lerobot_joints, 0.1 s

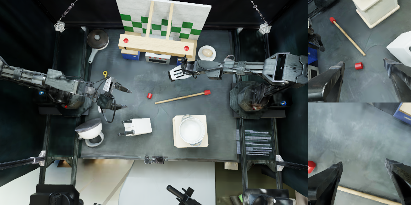R joints -15 3 29 -7 35 61, 115 -76 80, 16 33 -93, 36 -90 -26, 64. L joints -10 -39 55 8 17 17, -40 151 212, -11 -83 -55, -86 35 -36, 58. Camera -200 22 1029, 18 1 -98, 2 -100 -1
{"right_j1.pos": -15.4, "right_j2.pos": 3.4, "right_j3.pos": 28.8, "right_j4.pos": -7.2, "right_j5.pos": 35.2, "right_j6.pos": 61.0, "right_grip.pos": 100, "left_j1.pos": -10.0, "left_j2.pos": -39.4, "left_j3.pos": 55.3, "left_j4.pos": 7.8, "left_j5.pos": 16.9, "left_j6.pos": 16.7, "left_grip.pos": 91}

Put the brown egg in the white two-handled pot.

{"right_j1.pos": -19.9, "right_j2.pos": 0.5, "right_j3.pos": 30.2, "right_j4.pos": -5.5, "right_j5.pos": 38.3, "right_j6.pos": 70.0, "right_grip.pos": 100, "left_j1.pos": -12.5, "left_j2.pos": -34.3, "left_j3.pos": 45.7, "left_j4.pos": 3.8, "left_j5.pos": 28.9, "left_j6.pos": 30.9, "left_grip.pos": 83}
